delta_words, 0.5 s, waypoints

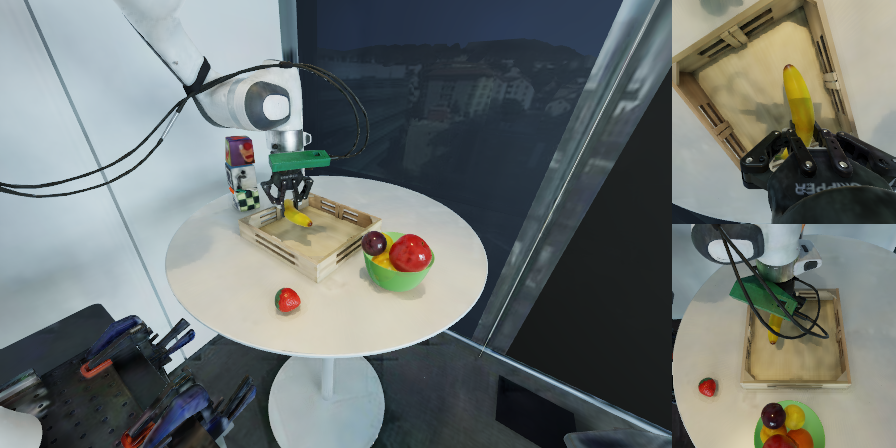R -119 316 624, 0 100 -1, -90 -1 -43, 34. Camera 397, 1 49 87, 100 -3 0

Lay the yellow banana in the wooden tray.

R right 2 down 60 away 3 tipaway 1 tipright 1 close 34
